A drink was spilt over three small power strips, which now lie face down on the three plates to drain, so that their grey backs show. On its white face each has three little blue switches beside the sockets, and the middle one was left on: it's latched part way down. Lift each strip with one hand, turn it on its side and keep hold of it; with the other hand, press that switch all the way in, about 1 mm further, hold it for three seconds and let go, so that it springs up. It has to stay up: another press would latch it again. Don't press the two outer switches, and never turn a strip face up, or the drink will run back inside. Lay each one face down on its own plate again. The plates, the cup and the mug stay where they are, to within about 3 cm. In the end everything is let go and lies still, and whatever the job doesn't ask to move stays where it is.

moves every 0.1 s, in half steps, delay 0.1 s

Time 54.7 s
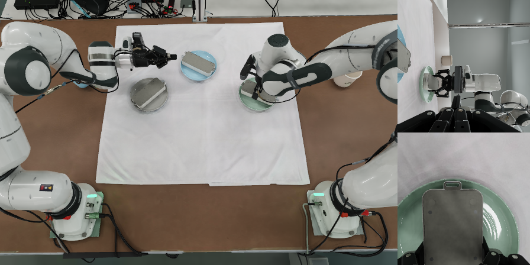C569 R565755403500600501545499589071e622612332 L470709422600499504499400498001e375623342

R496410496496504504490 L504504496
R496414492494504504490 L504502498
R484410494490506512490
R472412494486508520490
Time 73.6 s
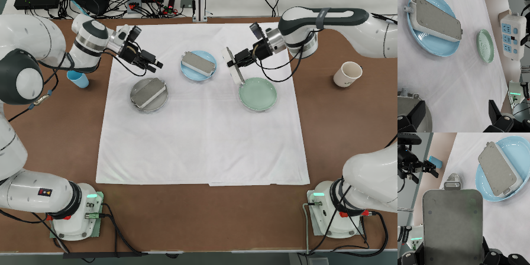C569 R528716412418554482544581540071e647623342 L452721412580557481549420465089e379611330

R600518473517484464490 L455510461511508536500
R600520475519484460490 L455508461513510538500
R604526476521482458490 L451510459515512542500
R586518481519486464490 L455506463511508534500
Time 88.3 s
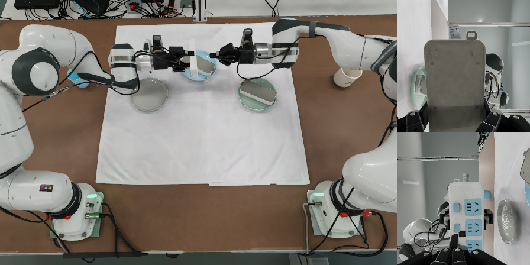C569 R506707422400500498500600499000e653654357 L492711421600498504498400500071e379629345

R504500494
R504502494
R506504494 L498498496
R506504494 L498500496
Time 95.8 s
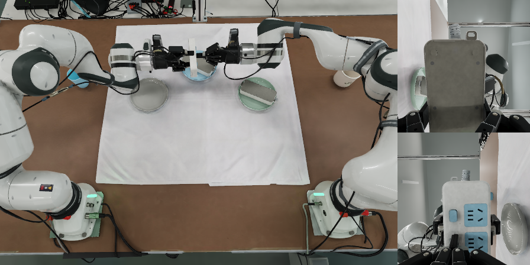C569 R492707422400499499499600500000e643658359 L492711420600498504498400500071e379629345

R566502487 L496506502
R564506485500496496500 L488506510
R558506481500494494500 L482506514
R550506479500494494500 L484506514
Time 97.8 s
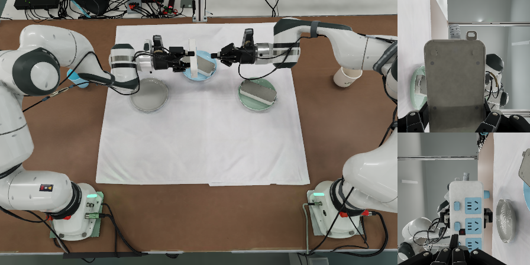C569 R507707421400501498501600500000e654653356 L492711420600498504498400500071e379629345

R492502504
R494502504
R494500506
R494500506
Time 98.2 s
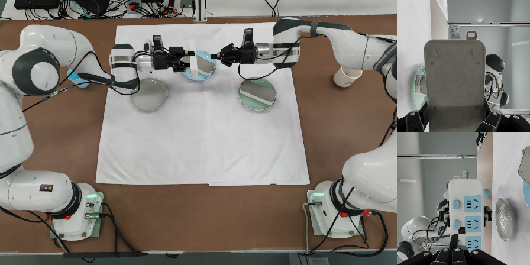C569 R507707420400502497502600500000e653652356 L492711420600498504498400500071e379629345

R496500508
R496500508
R498500510
R498500510
R498502508
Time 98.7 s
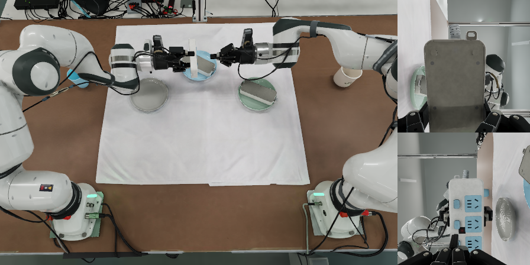C569 R506707420400502497502600500000e653652356 L492711420600498504498400500071e379629345

R498502506
R498504502
hold
R508502502500500502540 L494500500502502504490
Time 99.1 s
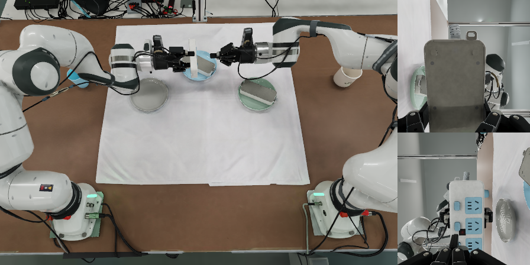C569 R506707421400502497502600500000e653652356 L492711420600498504498400500071e379629345

R520500502500500502540 L488500498504504508490
R546498503500500502540 L468502492508510522490
R572496501500500502540 L450502485512514532490
R582492497500500504540 L426500479515516542490
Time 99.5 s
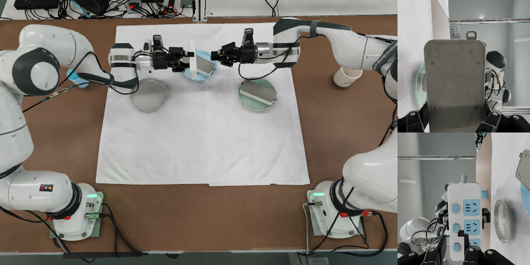C569 R508708422400502498502600500035e654653356 L490712420600502501502400498071e378628345

R584492489500498504540 L408494473517516548490
R564492479498496502533 L424492471513510540490
R544492475500496500520 L419494463513510540490
R528494472500496498507 L415502455513512542490
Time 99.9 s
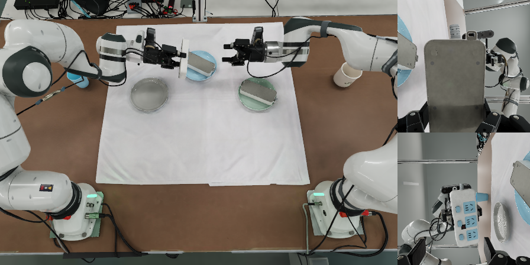C569 R518708425400500500500600500085e660653354 L480712419598519493519402489071e377622340

R518494470 L423508459511510536490
R514492470 L415510461511510538490
R514492472 L409512459513510540490
R514490474 L421512463511508536490
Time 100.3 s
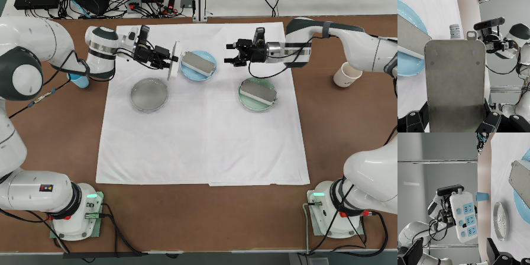C569 R519708425400500499500600499088e661653354 L470714415593536488533408481071e377615334

R514490476 L417512463513510538490
R514490478 L411516461515512542490
R512490482 L428514467513508536490
R508492490 L424516467515508538490
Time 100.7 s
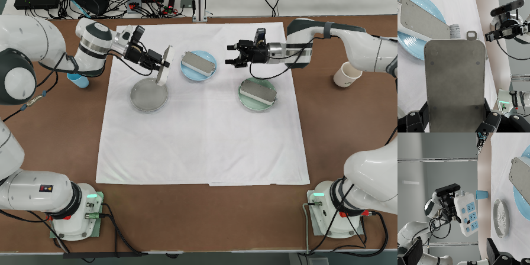C569 R520708423400500498500600499088e662652353 L459717411584552484546416472071e377610329

R502494496 L421522465517512542490
L415534463519514548490
R494500504 L413536465519516550490
R494502506 L418538467521516550490
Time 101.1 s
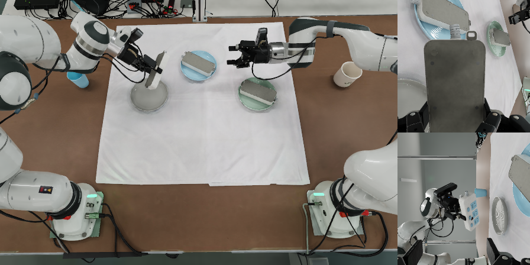C569 R522707421400502497502600501088e663649352 L449722407571569483559429461071e378606325

R496502506 L424538469521516550490
R496502506 L432538473523516548490
R496502506 L436538473523516548490
R496502506 L442536477523516548490
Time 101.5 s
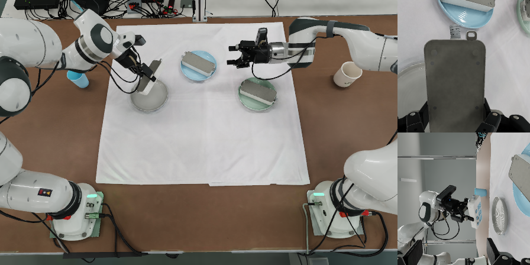C569 R522707421400502497502600501088e663649352 L440730404550585484569449449071e380604321

R496502506 L446536479523516548490
R496502506 L456534483523516548490
R496502506 L462534485523518548490
R498502508 L470532490523516544490
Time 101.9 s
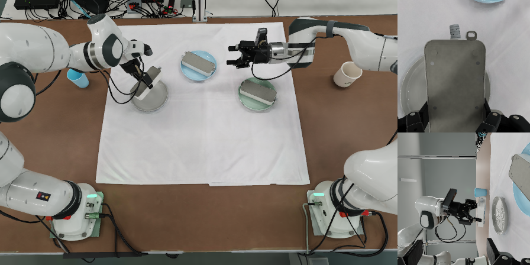C569 R521707421400502497502600501088e663649352 L434737402526596489573473438071e384604319

R498502508 L476534494521516540490
R498500508 L482538498518512532490
R498500508 L484542502514510524490
R498500506 L486546506510506514490
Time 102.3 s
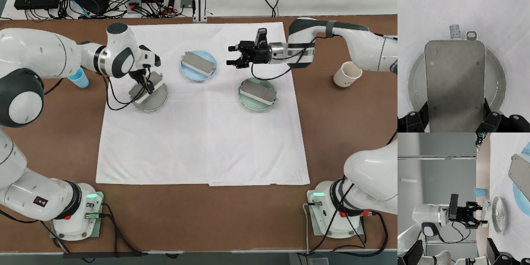C569 R521707421400502497502600500088e663649352 L432743400505600496571493430071e389604318

R498500506 L486548508508502508490
L484542508506500504490
L486536508506500502490
L488526508506500502490
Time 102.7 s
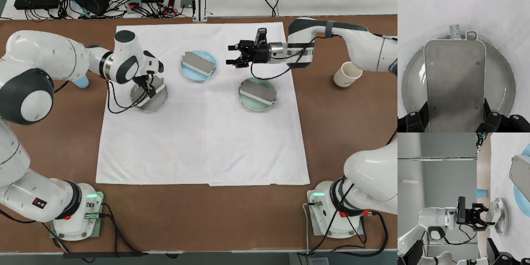C569 R521707422400501498501600500088e663650352 L431750400501600497570497429071e391607321

L490518508506500502490
L490514508506500502490
L490514508506500502490
L492514508
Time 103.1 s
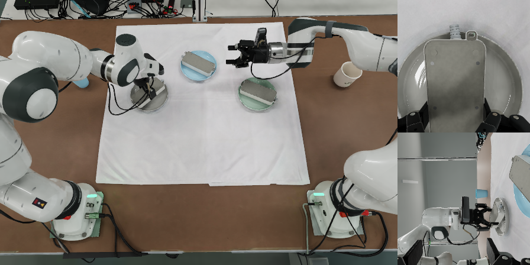C569 R521707422400501498501600500088e662650352 L431753400501600497570497429071e392609323

L492514508
L494510506
L496506506
L498506504
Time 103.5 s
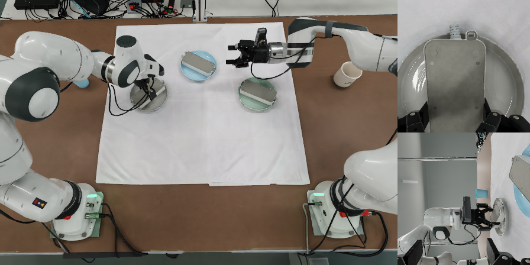C569 R521707422400501498501600500088e662650352 L431755400501600497570497429071e392609324

L500506504
L502506502
L504506502
L504506502
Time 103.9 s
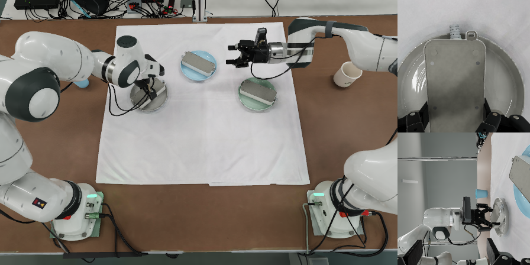C569 R521707422400501498501600500088e662650352 L432755400501600498570498429071e393609324

L502506502
L500506502
L498506502
L498506502
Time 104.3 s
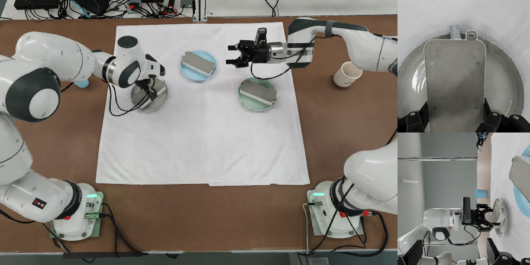C569 R521707422400501498501600500088e662650352 L432755400501600498570498429071e393609323

L498506500
L496506500
L496506498
L496506498
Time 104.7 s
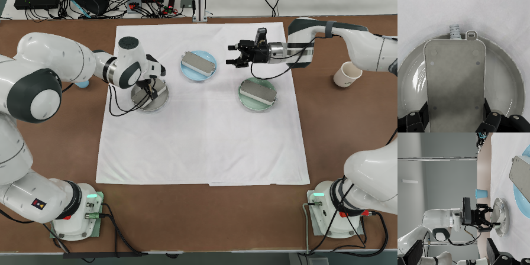C569 R521707422400501498501600500088e662650352 L432755401500600500570500428071e394609323

L496506498
L496504498
L496504498
L496504498
L496504498500500500519
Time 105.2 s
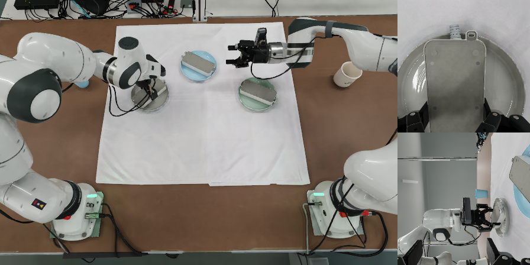C569 R521707422400501498501600500088e662650352 L432755401500600500570500428071e394609323

L496504498500500500519
L496502498500500500519
L496500498498500500512
L496480500
